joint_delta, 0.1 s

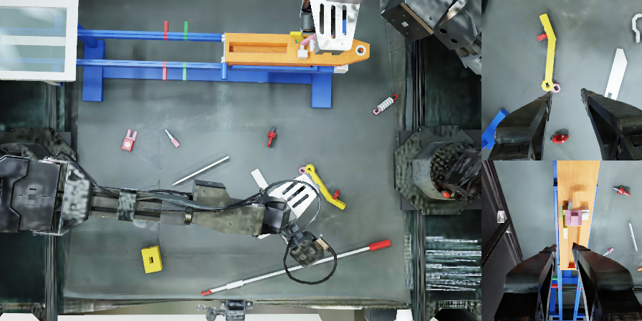R joints -37 9 -23 2 97 146, 239 -118 286, 3 10 -99, -100 2 -3, 15. L joints -8 34 -21 8 49 39, -52 -132 98, 4 -47 -88, -62 68 -39, 32. Camera 10 -13 839, 2 0 -100, 0 -100 0

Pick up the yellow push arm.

R500500500500500500499 L499523501551462529499
